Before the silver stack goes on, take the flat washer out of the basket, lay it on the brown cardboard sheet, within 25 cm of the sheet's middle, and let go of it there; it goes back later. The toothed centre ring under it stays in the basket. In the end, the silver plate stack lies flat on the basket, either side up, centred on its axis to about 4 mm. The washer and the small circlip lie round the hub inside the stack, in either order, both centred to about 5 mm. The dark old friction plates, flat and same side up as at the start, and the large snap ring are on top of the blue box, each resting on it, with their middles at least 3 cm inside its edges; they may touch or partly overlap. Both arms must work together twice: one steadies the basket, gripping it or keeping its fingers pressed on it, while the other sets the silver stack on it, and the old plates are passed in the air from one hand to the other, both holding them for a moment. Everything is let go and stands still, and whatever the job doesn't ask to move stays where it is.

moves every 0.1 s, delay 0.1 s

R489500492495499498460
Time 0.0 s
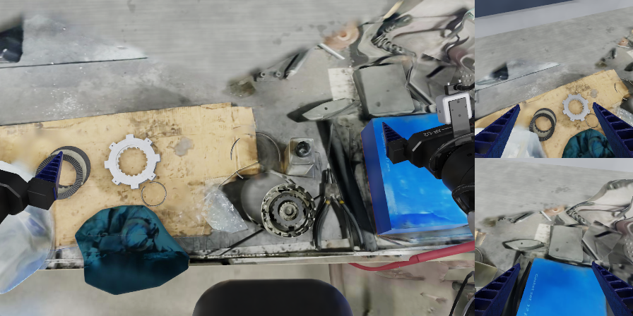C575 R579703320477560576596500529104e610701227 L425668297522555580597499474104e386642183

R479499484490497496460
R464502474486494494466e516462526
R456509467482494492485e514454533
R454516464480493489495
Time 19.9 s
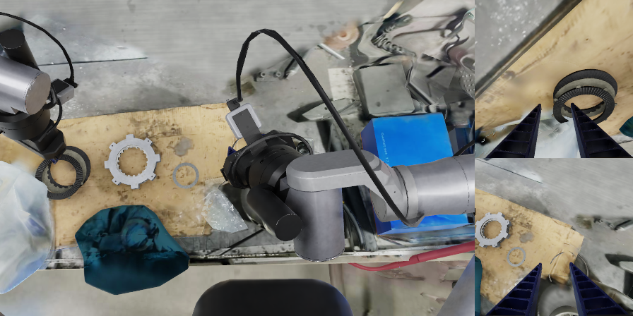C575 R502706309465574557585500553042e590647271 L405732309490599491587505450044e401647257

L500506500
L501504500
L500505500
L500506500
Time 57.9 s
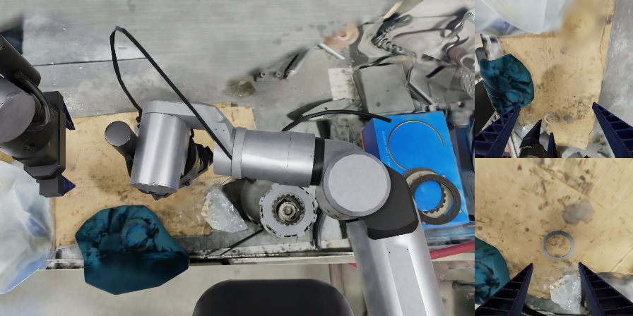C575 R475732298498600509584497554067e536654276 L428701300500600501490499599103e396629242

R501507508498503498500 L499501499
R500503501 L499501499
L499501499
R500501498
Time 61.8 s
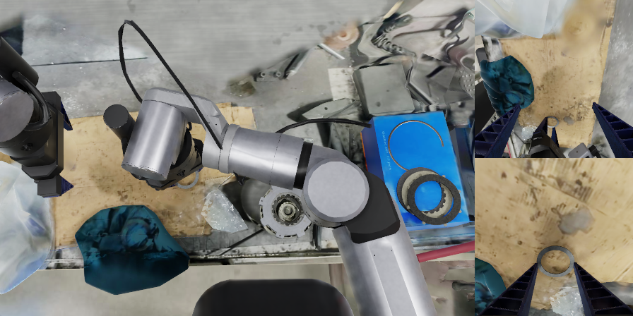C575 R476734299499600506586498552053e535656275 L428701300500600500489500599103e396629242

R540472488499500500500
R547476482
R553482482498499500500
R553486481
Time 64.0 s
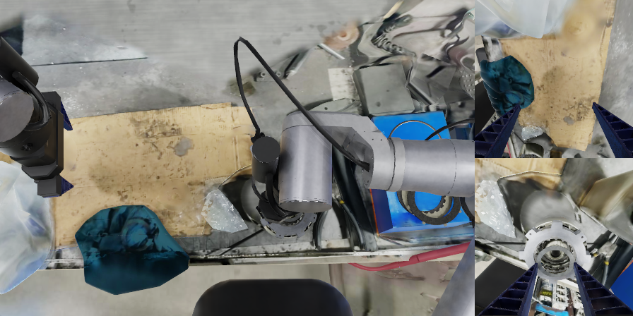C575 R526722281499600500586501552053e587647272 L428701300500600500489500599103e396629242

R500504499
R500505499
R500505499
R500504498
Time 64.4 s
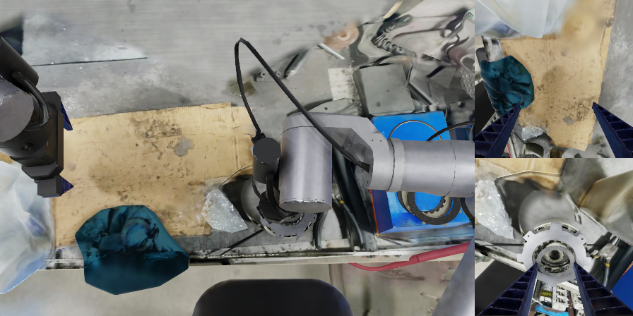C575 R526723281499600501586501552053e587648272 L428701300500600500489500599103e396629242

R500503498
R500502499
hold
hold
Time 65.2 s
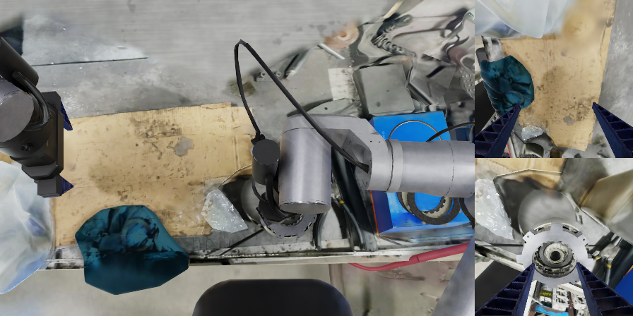C575 R526724281499600500586501552060e587648272 L428701300500600500489500599103e396629242

hold
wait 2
R500495500
R500491500
R500486501
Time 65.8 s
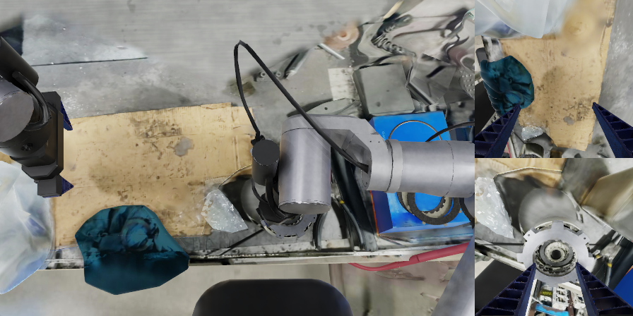C575 R526724280499600500585501552058e587648272 L428701300500600500489500599103e396629242

R500483502
R500474503500501500532
R500467503500501500532
R499464503501500501519
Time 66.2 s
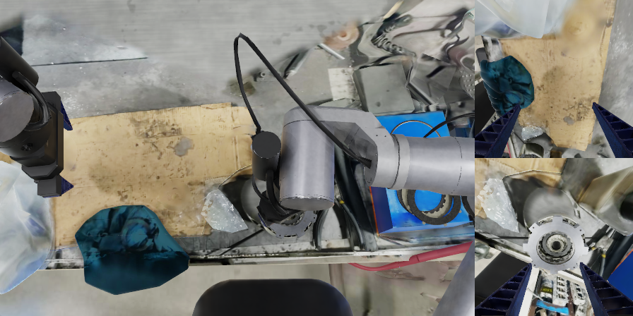C575 R526715280499600499586501551078e586644272 L428701300500600500489500599103e396629242

R499465503e499475493
R500475503e499478493
R500485503
R501494501
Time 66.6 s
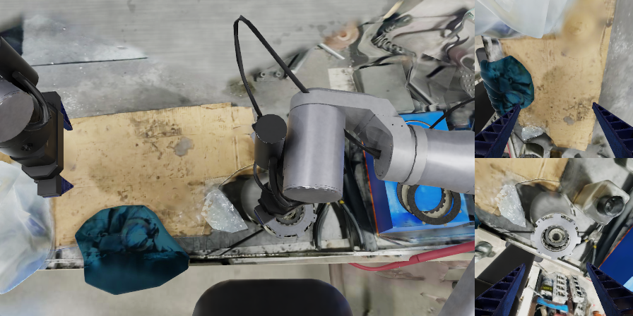C575 R526704281499600500585501552089e586636270 L428701300500600500489500599103e396629242

R501497501
hold
hold
hold
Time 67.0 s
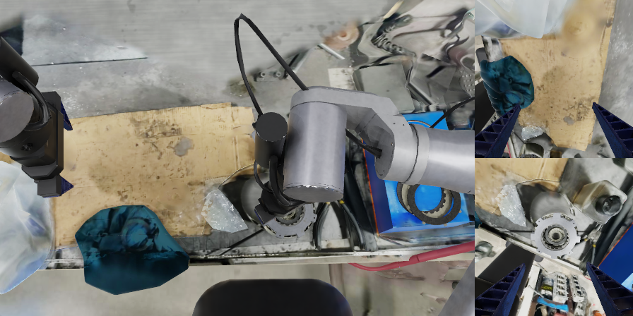C575 R526703281499600500586501552089e586636270 L428701300500600500489500599103e396629242

hold
hold
hold
hold
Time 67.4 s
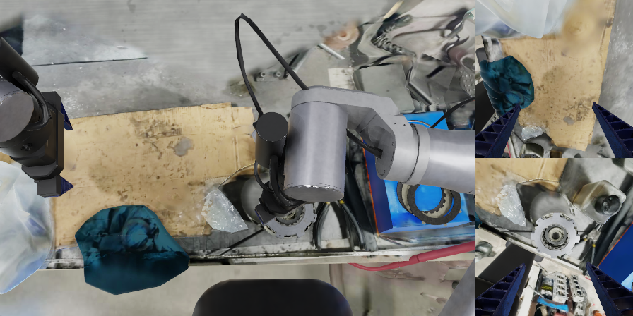C575 R526703281499600500586501552089e586636270 L428701300500600500489500599103e396629242

hold
hold
hold
hold
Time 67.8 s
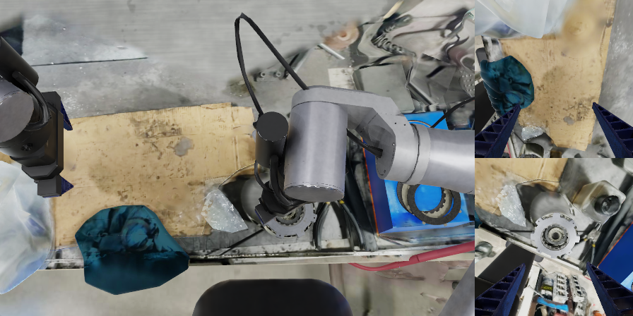C575 R526703281499600500586501552089e586636269 L428701300500600500489500599103e396629242

hold
hold
hold
hold
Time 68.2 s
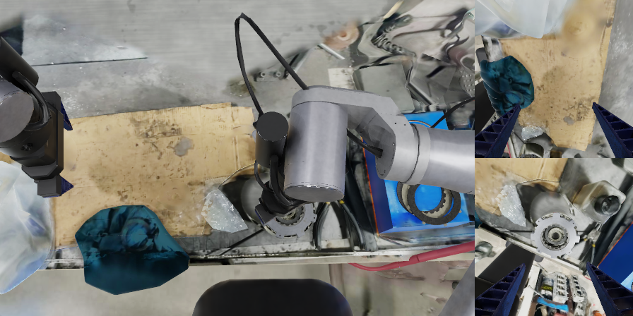C575 R526703281499600500586501552089e586636269 L428701300500600500489500599103e396629242

done
